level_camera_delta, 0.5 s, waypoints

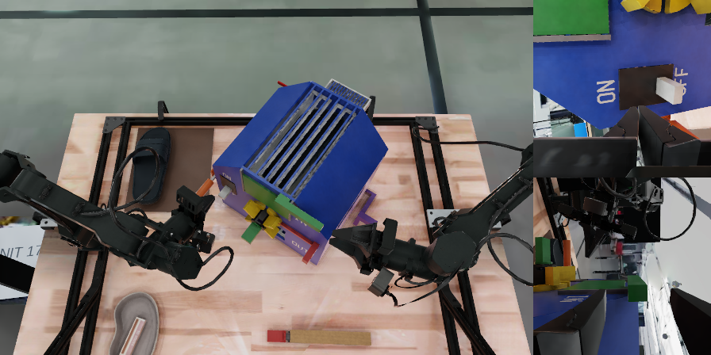R 124 713 216, -96 1 29, 0 -100 3, 42. L -132 809 332, 55 34 77, -21 94 -27, 0. Camera 1020, -1 90 43, 100 1 0

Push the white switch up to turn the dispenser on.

R519505495492502498501 L502533505500501499500
